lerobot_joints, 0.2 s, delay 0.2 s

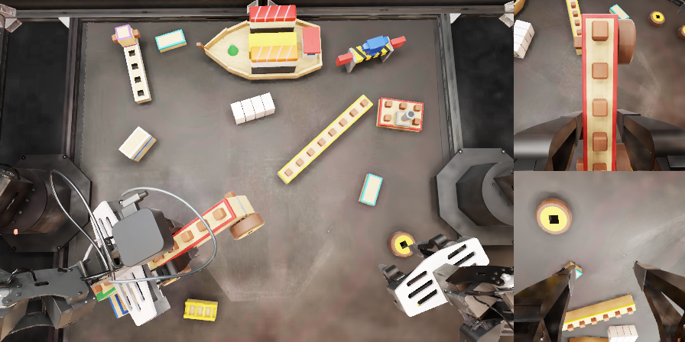R joints 33 -17 39 -7 63 -83, -116 -233 129, 3 13 -99, -47 88 10, 58. L joints -29 -19 30 36 57 -73, -68 123 222, 20 -60 -77, -87 -47 14, 31. Camera -29 15 697, 13 0 -99, -1 -100 0
{"right_j1.pos": 32.6, "right_j2.pos": -17.5, "right_j3.pos": 39.0, "right_j4.pos": -7.1, "right_j5.pos": 63.4, "right_j6.pos": -83.3, "right_grip.pos": 98, "left_j1.pos": -28.6, "left_j2.pos": -18.5, "left_j3.pos": 29.9, "left_j4.pos": 36.3, "left_j5.pos": 56.7, "left_j6.pos": -73.0, "left_grip.pos": 53}

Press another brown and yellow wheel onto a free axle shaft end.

{"right_j1.pos": 31.4, "right_j2.pos": -20.7, "right_j3.pos": 50.3, "right_j4.pos": -1.1, "right_j5.pos": 60.2, "right_j6.pos": -83.4, "right_grip.pos": 100, "left_j1.pos": -30.5, "left_j2.pos": -17.2, "left_j3.pos": 28.7, "left_j4.pos": 39.3, "left_j5.pos": 60.5, "left_j6.pos": -61.8, "left_grip.pos": 0}
